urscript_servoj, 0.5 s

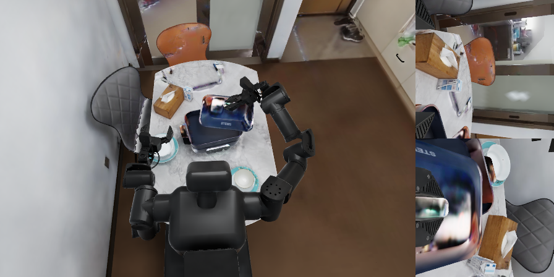R joints -69 -45 49 -81 -26 40 75, 595 -142 264, 13 71 -69, 98 -18 1, 28. L joints 6 9 14 -157 13 69 -11, 480 227 273, 96 -16 -23, -17 -98 -2, 108. Camera -187 13 1293, 49 -3 -87, -4 -100 1
servoj([-1.2109, -0.7789, 0.8563, -1.4217, -0.4552, 0.7023, 1.3077]) # right
rq_move(189) # right
servoj([0.1066, 0.1555, 0.2422, -2.7462, 0.2270, 1.2012, -0.1924]) # left
rq_move(0) # left

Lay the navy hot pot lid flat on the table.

servoj([-1.1576, -0.8558, 0.7029, -1.4185, -0.5200, 0.9745, 1.0004]) # right
rq_move(255) # right
